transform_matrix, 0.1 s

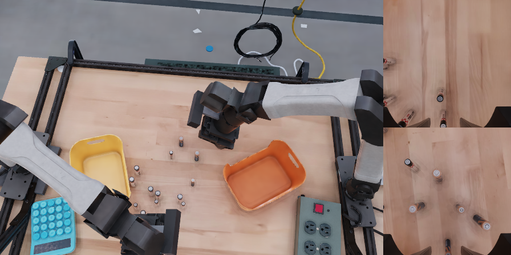R 107 -83 57, 4 37 -93, 99 -12 -1, 43. L -180 109 57, -2 -37 -93, -100 2 1, 44. Camera -307 -7 967, 44 1 -90, 7 -100 2
right matrix: 0.116 0.993 0.039 0.107 0.921 -0.122 0.371 -0.083 0.373 -0.007 -0.928 0.057; gripper: 0.043
left matrix: -0.018 -1.000 -0.016 -0.180 -0.928 0.023 -0.371 0.109 0.371 0.008 -0.928 0.057; gripper: 0.044

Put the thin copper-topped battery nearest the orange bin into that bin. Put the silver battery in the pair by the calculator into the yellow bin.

right matrix: 0.127 0.991 0.034 0.109 0.937 -0.131 0.325 -0.093 0.326 -0.009 -0.945 0.033; gripper: 0.044
left matrix: -0.024 -1.000 0.000 -0.179 -0.944 0.023 -0.330 0.118 0.330 -0.008 -0.944 0.032
